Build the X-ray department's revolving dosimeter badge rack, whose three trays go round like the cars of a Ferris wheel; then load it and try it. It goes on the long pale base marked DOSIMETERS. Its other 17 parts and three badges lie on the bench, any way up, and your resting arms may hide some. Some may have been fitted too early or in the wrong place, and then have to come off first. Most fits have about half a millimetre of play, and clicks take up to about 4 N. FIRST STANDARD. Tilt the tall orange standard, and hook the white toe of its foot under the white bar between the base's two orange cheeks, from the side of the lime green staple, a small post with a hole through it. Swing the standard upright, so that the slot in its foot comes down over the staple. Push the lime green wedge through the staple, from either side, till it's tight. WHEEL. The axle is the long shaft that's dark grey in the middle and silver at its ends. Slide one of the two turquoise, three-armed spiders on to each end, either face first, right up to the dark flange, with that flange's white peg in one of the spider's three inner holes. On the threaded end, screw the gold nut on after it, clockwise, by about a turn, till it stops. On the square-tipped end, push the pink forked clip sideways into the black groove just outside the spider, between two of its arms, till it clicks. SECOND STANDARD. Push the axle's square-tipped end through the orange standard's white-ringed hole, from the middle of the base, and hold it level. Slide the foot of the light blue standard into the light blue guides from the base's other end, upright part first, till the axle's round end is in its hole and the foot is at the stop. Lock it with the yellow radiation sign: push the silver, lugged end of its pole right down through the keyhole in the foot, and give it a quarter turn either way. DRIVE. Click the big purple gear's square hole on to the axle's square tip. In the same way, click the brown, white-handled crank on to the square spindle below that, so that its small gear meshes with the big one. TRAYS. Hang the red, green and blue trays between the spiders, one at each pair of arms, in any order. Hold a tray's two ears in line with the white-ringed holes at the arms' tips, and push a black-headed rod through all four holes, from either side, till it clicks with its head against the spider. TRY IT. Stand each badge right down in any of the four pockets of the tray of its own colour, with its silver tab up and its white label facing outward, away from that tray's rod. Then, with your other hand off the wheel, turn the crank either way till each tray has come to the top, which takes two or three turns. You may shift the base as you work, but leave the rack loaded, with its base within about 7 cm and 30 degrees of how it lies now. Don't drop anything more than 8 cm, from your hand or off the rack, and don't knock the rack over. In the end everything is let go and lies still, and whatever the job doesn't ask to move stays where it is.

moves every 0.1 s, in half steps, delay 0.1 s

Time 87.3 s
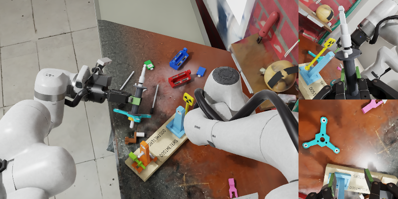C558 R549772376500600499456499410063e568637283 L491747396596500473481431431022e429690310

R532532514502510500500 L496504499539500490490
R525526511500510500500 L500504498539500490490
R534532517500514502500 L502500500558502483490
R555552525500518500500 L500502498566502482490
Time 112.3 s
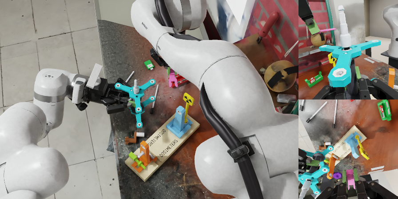C558 R514727410503597477599499511016e545652311 L490747395596500473473500404022e426691309

R438496517496500501490
R421494523
R445500518
R450498517
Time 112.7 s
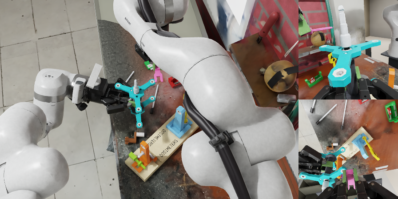C558 R501726414504597476599498511016e539661319 L490747395596500473473500404022e426691309

R440492517498498502490
R425496522
R445502518
R462510506497498503490
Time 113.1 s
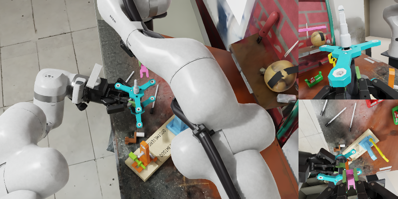C558 R490726418505597475599498511016e535671326 L490747395596500473473500404022e426691309

R469514497
R464524494
R468522495
R482516494
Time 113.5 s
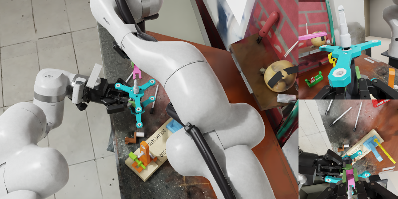C558 R486728417504597474599499512016e533676329 L490747395596500473473500404022e426691309

R492516492
R496518491
R496516491
R496518493
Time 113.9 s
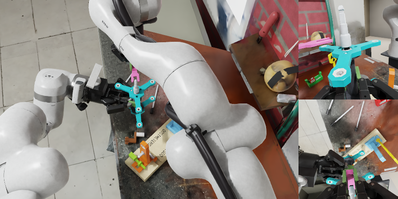C558 R485731415504596474599499511016e533673327 L490747395596500473473500404022e426691309

R496518493
R497512495
R495506497
R496502499
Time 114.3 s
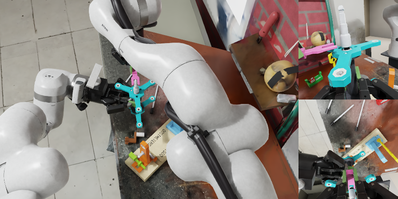C558 R485733414504596474599499511016e533671325 L490747395596500473473500404022e426691309

R496504499
R496504499
R494504499
R496502501
hold
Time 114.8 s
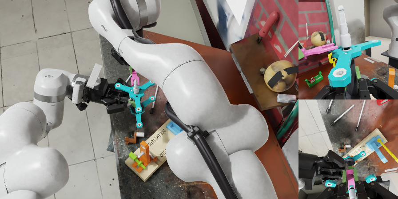C558 R485733414504597474599499512016e533671325 L490747395596500473473500404022e426691309

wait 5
R499504496
R501508494
R500510492
R502506489502500500490
R504502489
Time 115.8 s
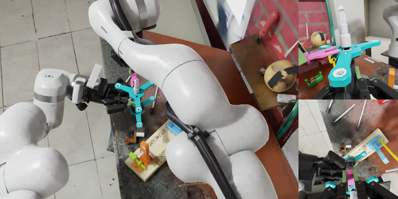C558 R485735413503597474599500512016e533669323 L490747395596500473473500404022e426691309

R503502487
R503500487
R503500487
R505500487
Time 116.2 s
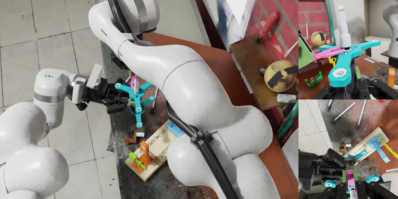C558 R485735411503597474599500512016e533666321 L490747395596500473473500404022e426691309

R505500487
R503500485
R503500487
R503500487
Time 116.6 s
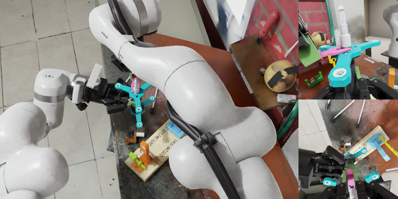C558 R485735409503597475599500512016e534663319 L490747395596500473473500404022e426691309

R501500485
R501500485
R501500485
R502500483
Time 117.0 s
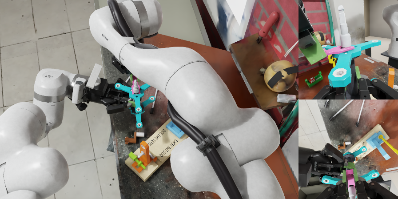C558 R486735407503597475599500512016e535661317 L490747395596500473473500404022e426691309

R501500484
R500500490
R501500494
R501500494
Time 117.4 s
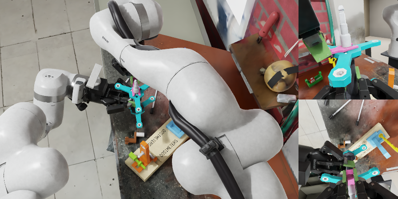C558 R486735406503597475599500512016e535659315 L490747395596500473473500404022e426691309

R501500494
R501500494
R501500494
R501500494
R499500494
R499500494
R499500496
R498500500
R498500500500500500514
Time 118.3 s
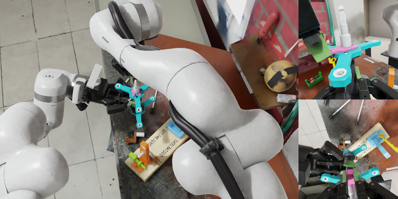C558 R486735405503597475599500512016e535659315 L490747395596500473473500404022e426691309

R498500500500500500510
R500500498500500500510
hold
R499478506 L499500496
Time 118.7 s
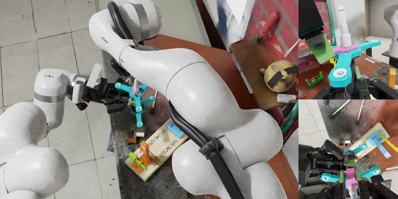C558 R486735405504597475599499512026e535660315 L490747396596500474474500404022e426691309

R499454515
R500432518
R498432521498498500500
R507462513495486507500
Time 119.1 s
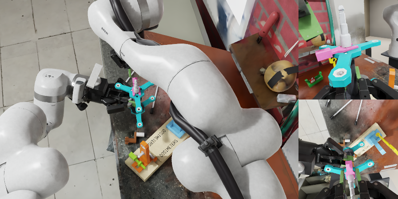C558 R486723408503597475599500512026e536662318 L490747395596500473473500404022e426691309

R518490508492476512500
R529514504491470516500
R529516500492468518500
R526516498494466518500 L500500500479500507490
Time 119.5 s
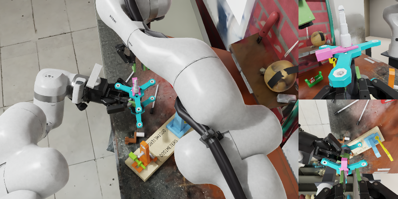C558 R491723409499595470594511532026e538663321 L490747395596500473473500404022e426691309

R527518500494466518500 L500500500455500512490
R529518500494468518530 L502498500427500520490
R529518500494468520530 L502498502406500527490
R528516498494468522527 L503498503400500528490
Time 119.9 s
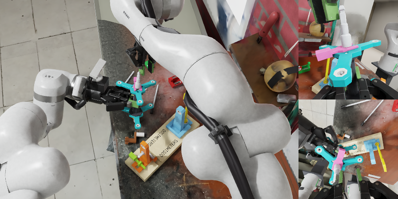C558 R497727410495594466581524554038e542662322 L490747394596499471475450417023e427691310

R524514487493468522518 L503500514398496530490
R529516500496468521509 L504498501400500528490
R529520502497470523500 L500496502400500528490
R529518500499470525500 L500496502400500528490
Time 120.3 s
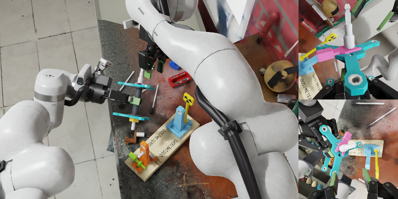C558 R503730408489591460561538569056e546661323 L490748395596500473493403476022e429690310

R529518500499470525500 L501498504400498528490
R528516498499470525500 L503498503400498528490
R527518500499470525500 L502496502400500528490
R529518500501470524500 L502498502399500526490
